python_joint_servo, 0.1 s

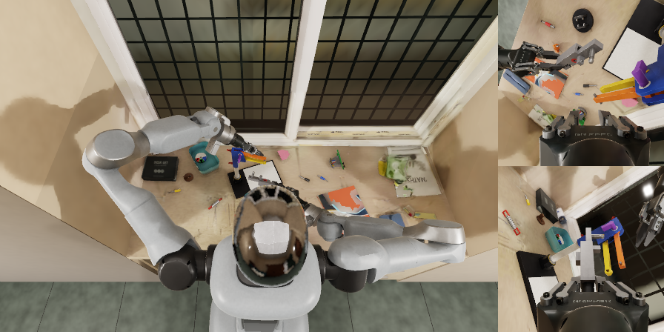R joints -19 19 -73 126 -6 -11 28, 393 -65 204, 72 66 -22, 48 -24 84, 22. L joints 120 54 -67 -98 52 -32 -20, 491 4 315, 7 -64 -77, 70 58 -41, 32. Camera -151 26 1309, 50 2 -86, 0 -100 -2
right.servo_j([-0.335, 0.335, -1.271, 2.200, -0.100, -0.194, 0.492])
right.gripper.move(0.022)
left.servo_j([2.087, 0.951, -1.178, -1.715, 0.910, -0.555, -0.347])
left.gripper.move(0.032)

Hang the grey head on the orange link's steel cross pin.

right.servo_j([-0.373, 0.362, -1.288, 2.113, -0.252, -0.171, 0.620])
right.gripper.move(0.000)
left.servo_j([2.115, 0.996, -1.189, -1.625, 0.780, -0.592, -0.293])
